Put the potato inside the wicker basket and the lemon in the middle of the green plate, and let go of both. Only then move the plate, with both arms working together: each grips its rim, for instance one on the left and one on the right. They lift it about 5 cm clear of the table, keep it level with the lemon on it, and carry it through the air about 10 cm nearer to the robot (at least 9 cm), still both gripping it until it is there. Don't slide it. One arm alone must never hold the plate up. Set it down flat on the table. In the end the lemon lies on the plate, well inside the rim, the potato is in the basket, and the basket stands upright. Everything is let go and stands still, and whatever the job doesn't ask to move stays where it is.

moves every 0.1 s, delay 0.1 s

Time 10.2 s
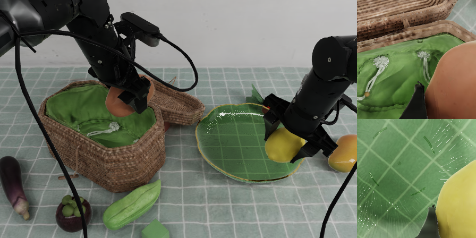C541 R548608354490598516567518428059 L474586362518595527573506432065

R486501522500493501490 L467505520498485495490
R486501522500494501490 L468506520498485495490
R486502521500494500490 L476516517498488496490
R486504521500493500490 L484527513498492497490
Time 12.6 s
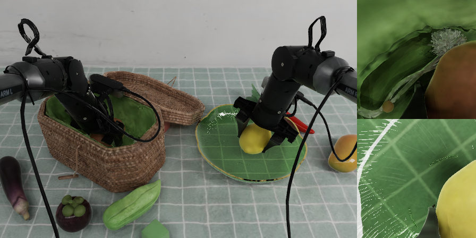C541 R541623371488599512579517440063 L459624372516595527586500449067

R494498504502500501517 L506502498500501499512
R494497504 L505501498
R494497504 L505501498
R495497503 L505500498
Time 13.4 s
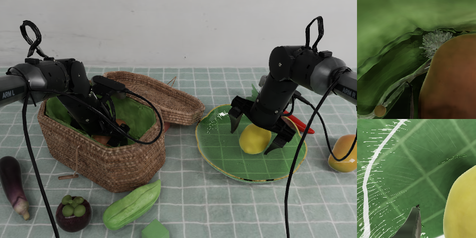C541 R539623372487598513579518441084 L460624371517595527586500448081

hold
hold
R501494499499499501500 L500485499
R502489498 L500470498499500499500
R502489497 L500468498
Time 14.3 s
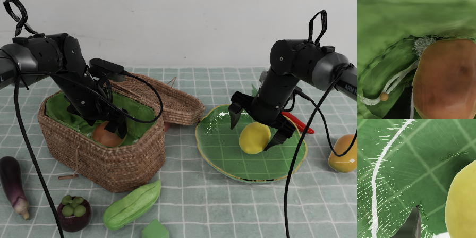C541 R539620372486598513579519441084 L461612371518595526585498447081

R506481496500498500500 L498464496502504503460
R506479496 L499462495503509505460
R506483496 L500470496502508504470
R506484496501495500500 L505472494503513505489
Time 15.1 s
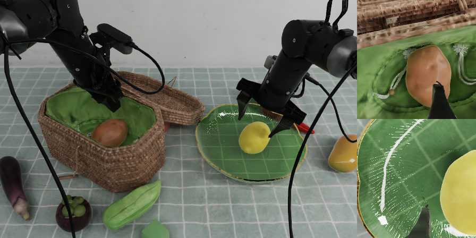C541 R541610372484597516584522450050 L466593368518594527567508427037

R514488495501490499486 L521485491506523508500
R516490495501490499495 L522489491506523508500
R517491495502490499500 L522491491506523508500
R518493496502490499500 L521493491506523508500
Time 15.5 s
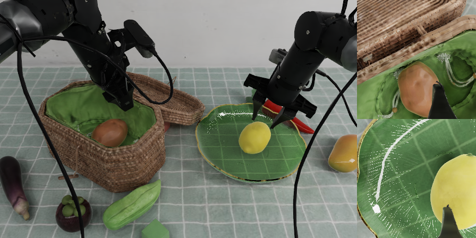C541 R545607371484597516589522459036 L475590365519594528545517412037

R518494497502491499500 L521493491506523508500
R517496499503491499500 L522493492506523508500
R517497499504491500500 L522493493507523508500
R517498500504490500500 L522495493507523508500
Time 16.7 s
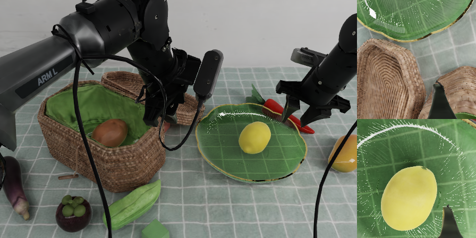C541 R560607372481596520597522489036 L500591357521593529464536414037

R517499500505491499500 L520515496507522508500
R517499500505491499500 L518519496507522508500
R517500500505491498500 L516522496508522508500
R516501500505491498500 L514525496508522509500
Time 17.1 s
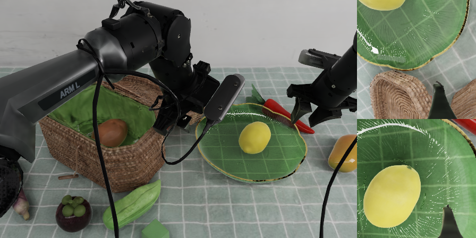C541 R565607372480595523598521499036 L507596355522593530441538429037

R515502500504491498500 L511525497508521508500
R511501499503494499500 L507519499505515506500
R508501499502496499500 L504517500504510504500
R506502499502498500500 L502515500503506503500
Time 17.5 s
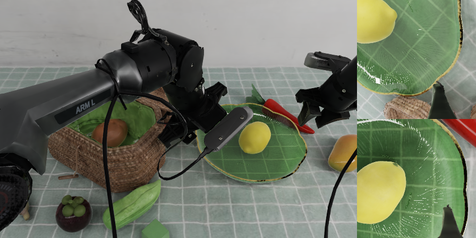C541 R569608372479595524598519507036 L510602354523592532427538443037

R505502499 L502515500502505503500
R505502499 L502513500502504503500
R505501499501499500500 L501512500502503503500
R505500499 L501512500501503503500
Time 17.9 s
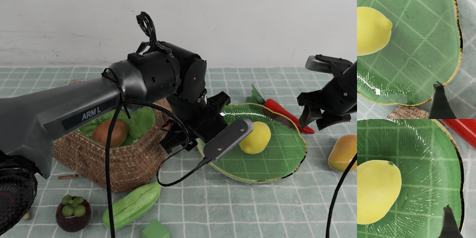C541 R570610372479595525598519508036 L511606353523592532423537448037

R505501499 L501511500501503502500
R505502498501499500500 L500511500501503502500
R504502498 L500509500501503502500
R503501498 L500506500
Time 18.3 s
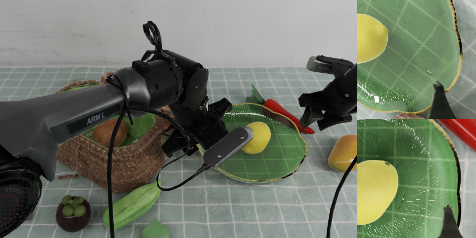C541 R571611372479595525598519509036 L512609353523592532421537451037

R503499499 L499504500
R503498499 L499503500
R503498499 L498503500
R502498499 L498503500
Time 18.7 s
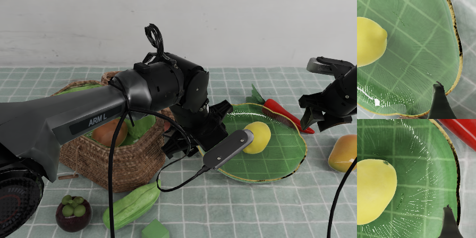C541 R571611372479594525598519509036 L512610353523592532420537452037

R502499499 L499502500
hold
hold
hold
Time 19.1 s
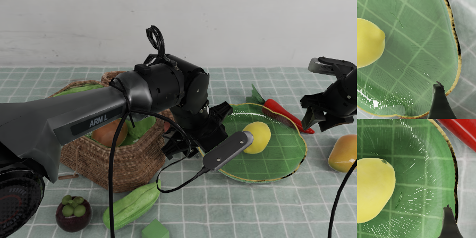C541 R571611372479594526598519509036 L512610353522592532420536452037

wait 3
R497509502501499500500 L500510502500499500500
R495518503 L501518504
R495517503 L500517504
R493519504 L501517504500498499500
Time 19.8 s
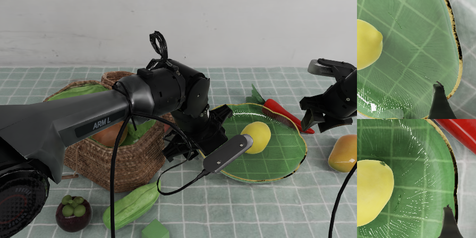C541 R571613373479594528598519509036 L512614354522592532420536452037

R493520504 L501515505
R492521504499498500500 L502514506
R492519503 L501513506
R493517502 L500511505
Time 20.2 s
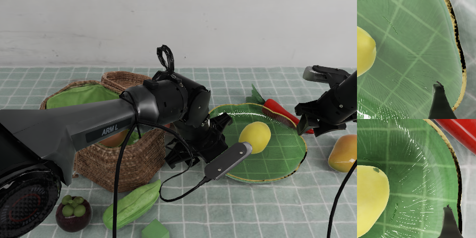C541 R570618374479594528598519510036 L513619355522592532420536452037

R494514501 L500508505
R494514501 L500506506
R494514501 L500506506
R494514501 L501505507
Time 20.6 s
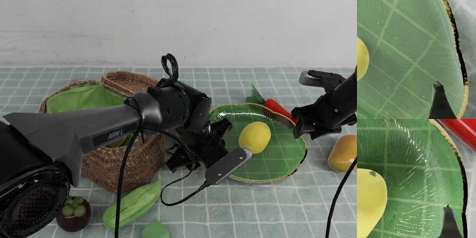C541 R570621375479594528598519510036 L514623355522592532420535451037

R495512500 L501502507
R495509500499498500463 L500499506502499499463
R496507499499498500463 L499497505502499499463
R496506499499499500479 L499497504501499499479
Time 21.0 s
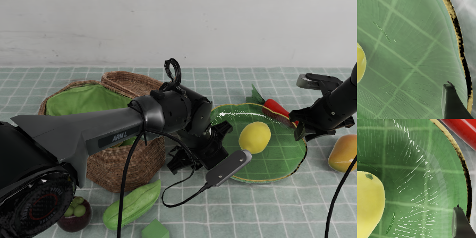C541 R569622375478594528598519511014 L514624356522592532420536452014

R498506499499499500494 L496499502500499500495
R498506499499499500494 L496499502500499500495
R498505499499499499494 L497499502500499500495
R499505499 L497499501
R500505499 L498499501
R500505499 L498499501
R500504499 L498499501
R499504499 L498499501
R500504499 L498499501
R500504499
R500504499
R500498499 L499494500
R500492499 L499488500
R500481499 L499478500
R501471499 L501467501
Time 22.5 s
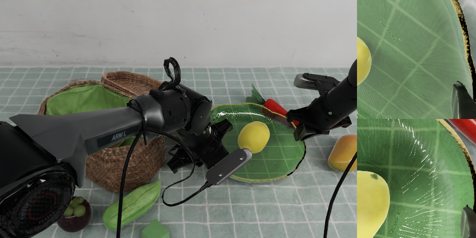C541 R567622375477594526597520511007 L514623356522592532420536451007

R503464498 L503462501
R505461498 L504462500
R505467489 L505469492503500498495
R505474481502499498494 L506476483503500498495
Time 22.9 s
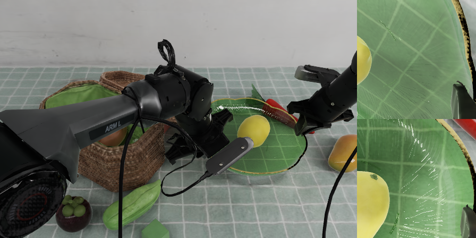C541 R566615374476594525597522510007 L513614355521593531420534450007

R506482469502499498494 L506484471
R507488462502499498494 L506490464
R507490471503499498494 L507492473503501498495
R507490471504499498494 L507493473503501498495
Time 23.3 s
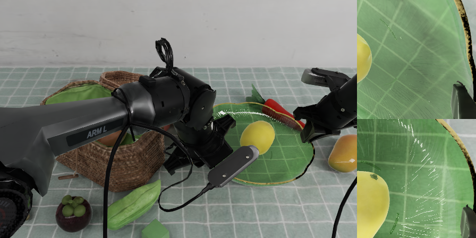C541 R566613364477594524597522510007 L513612345520593530421534449006

R507490467504499498494 L508493469504502498495
R506490474504498498494 L507493475503501498495
R507492477503498498494 L507496478503501498495
R506495479503498498494 L507498479503501498495
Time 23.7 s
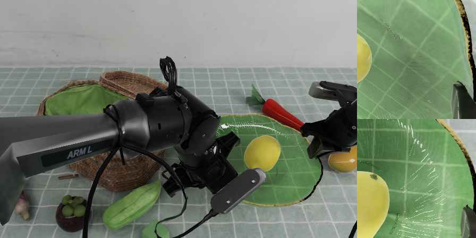C541 R566613353477594524597521510007 L513612334520593531421534449006

R506503484504498498494 L507506485503501498495
R506510490504498498494 L506513491503501499495
R506506497504499498494 L507509497503502499495
R506506500503498498494 L507510501503502498495
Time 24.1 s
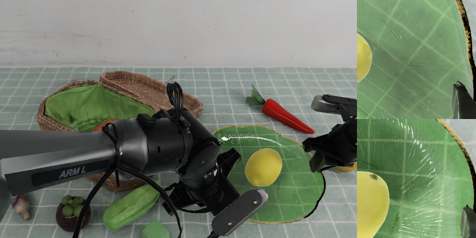C541 R566617348477594525597522510007 L513616329520593532421534450006

R506508501503498498494 L507511502502502498495
R505510501503498498494 L507512501
R505508502503498498494 L506511502
R505505503503498498494 L506508502
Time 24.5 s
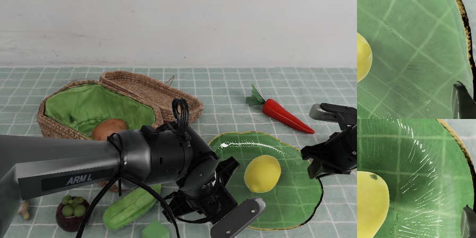C541 R567621347477594525597521509007 L513620329521593532421535450006

R505503503503498498494 L506506502
R505503503503498498494 L506506502
R505505502502498498494 L506508502
R505507501502498498494 L506509500
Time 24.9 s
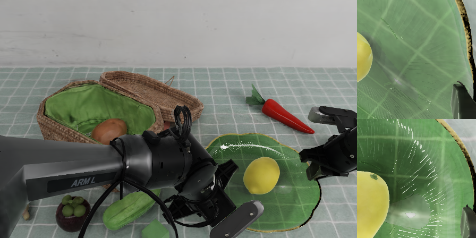C541 R567623348477594527597521510007 L513622330521592533421536450006

R505507499 L506508499
R505507499 L506508498
R505507498 L505508498
R505507497 L505508497
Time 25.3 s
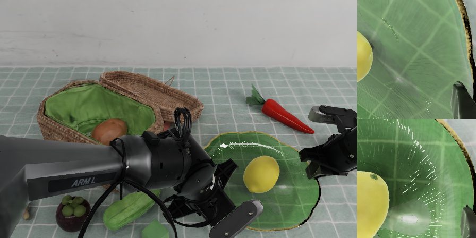C541 R567623349477593528597521510007 L513622330522591534421537450006

R505507497 L505508497
R504507497 L504507498
R504507496 L503507497
R503507496 L503506497
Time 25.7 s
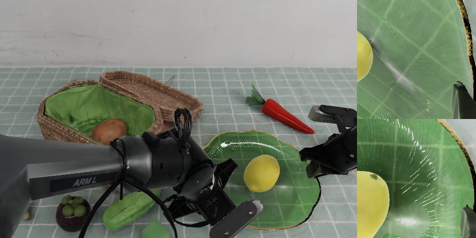C541 R567623350477593529597521510007 L513623331522591535422538451006

R503507495 L503506497
R503507495499498499530 L503506497500501501531
R503507495499498499530 L503506497500501501531
R503505496498499500521 L502504496499501501522
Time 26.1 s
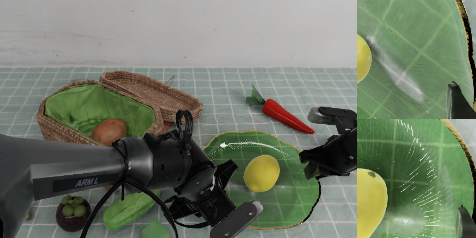C541 R568626348478594527597519513032 L514625330521592533421536451032

R502496499 L502496498
R501495500 L502494500
R501495500 L502494500
R501495501 L502494500
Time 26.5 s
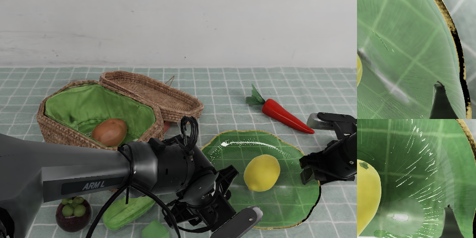C541 R568626348478594526597519513035 L514626330521592533420536451036

R503484498 L498483496
R505472495 L494473492
R508460491 L490463487
R509453488 L487459482
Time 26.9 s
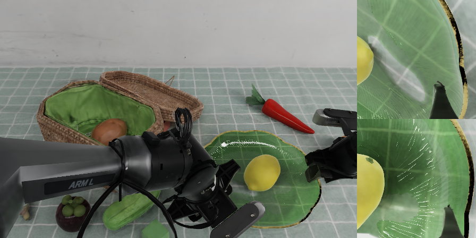C541 R570620346477594526597520512035 L513618328522591535421538452036

R509457489501500499524 L487465482499500501524
R507463490501500499524 L489471484499500501524
R504477494501501500512 L492486489499499501512
R501488498 L495496493
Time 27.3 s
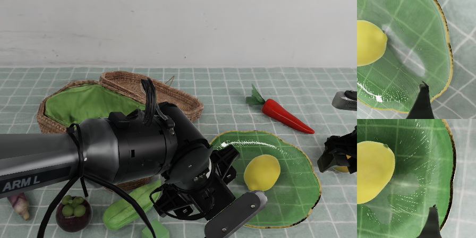C541 R573608342478594526597520513059 L510606324523591535421538453060

R500494501 L496502496
R499496502 L497503498
R499496502 L497503498
R499496502 L498503498
R499496502 L498502499
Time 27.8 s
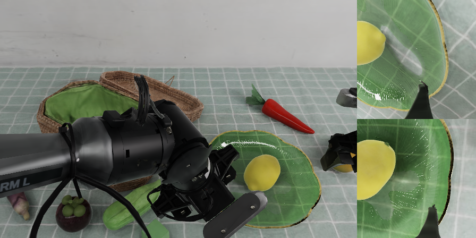C541 R573607342478594526597520512059 L510606323522591535421537452060

R499497501
hold
hold
hold
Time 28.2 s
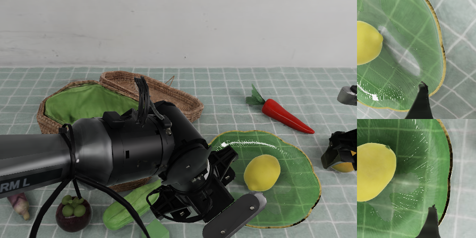C541 R573606342478594527597520512059 L510606323522591534421537451060

hold
hold
hold
hold
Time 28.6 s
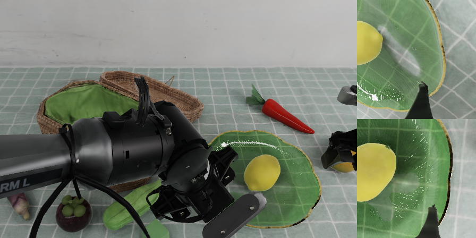C541 R573606342478594527597520512059 L510606323522591534421537451060

hold
hold
hold
hold
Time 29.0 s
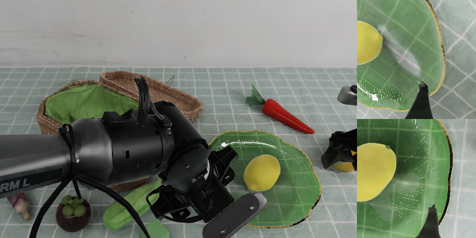C541 R573606342478594527597520512059 L510606323522591534421537451060

hold
hold
hold
hold
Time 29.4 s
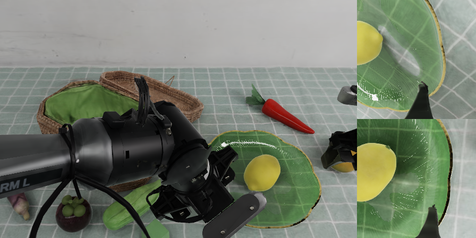C541 R573606342478594527597520512059 L510606323522591534421537451060

done
